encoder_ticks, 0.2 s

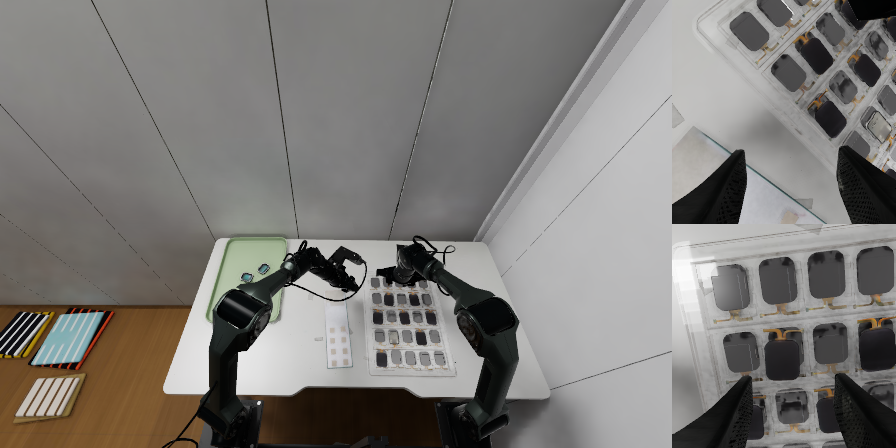R joints 21 115 -83 -4 55 29, 394 -167 121, 16 2 -99, -9 -99 -4, 45. L joints -27 116 -82 -40 44 38, 369 -2 147, 10 -57 -81, -66 -65 38, 48. Camera -78 52 977, 65 0 -76, 1 -100 1
2285,3357,1109,1997,2678,2383,45,1743,3369,1115,1589,2554,2480,48

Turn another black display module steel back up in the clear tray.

2294,3424,1075,2020,2721,2369,45,1783,3355,1113,1549,2571,2450,46
